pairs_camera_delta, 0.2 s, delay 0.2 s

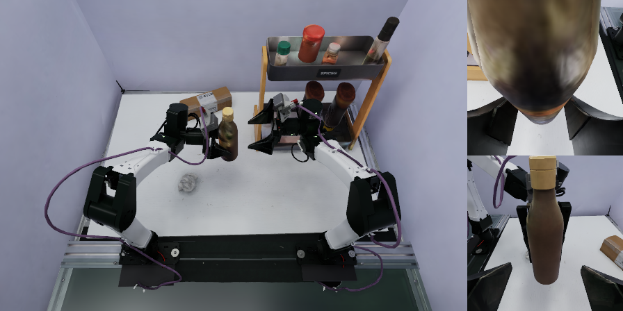R 56 -72 834, -100 -1 1, 2 -85 53, 94. L -18 -40 887, 99 4 16, 5 85 -52, 59. Camera 949, 0 -51 -86

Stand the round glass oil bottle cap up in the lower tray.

R: position x=-22 y=-1 z=-5 rotation rx=+0.9 ry=+0.9 rz=+0.0 grip=+1 | L: position x=-1 y=+2 z=+4 rotation rx=-0.8 ry=-0.9 rz=-0.3 grip=-41
